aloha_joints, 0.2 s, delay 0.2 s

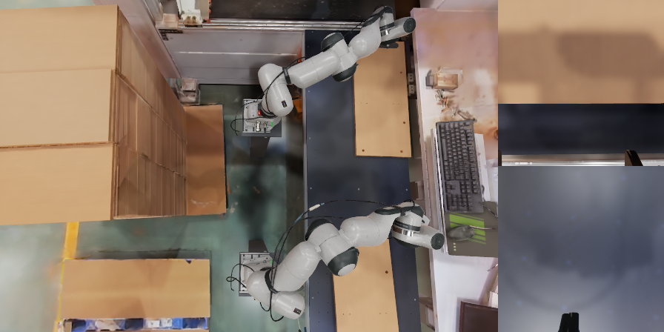R joints 62 54 -52 -90 59 117 -105, 636 -148 97, -2 20 -98, 100 9 -1, 2. L joints 23 71 21 -52 9 136 112, 673 985 44, 1 49 -87, -100 3 1, 84. Camera -114 -91 1513, 0 15 -99, 100 2 0
[0.394, 1.243, 0.367, -0.907, 0.158, 2.379, 1.956, 0.94, 1.080, 0.938, -0.910, -1.564, 1.037, 2.041, -1.833, 0.02]

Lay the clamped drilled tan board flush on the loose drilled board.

[0.397, 1.275, 0.368, -0.885, 0.159, 2.389, 1.944, 0.94, 1.080, 0.938, -0.910, -1.564, 1.037, 2.041, -1.833, 0.02]
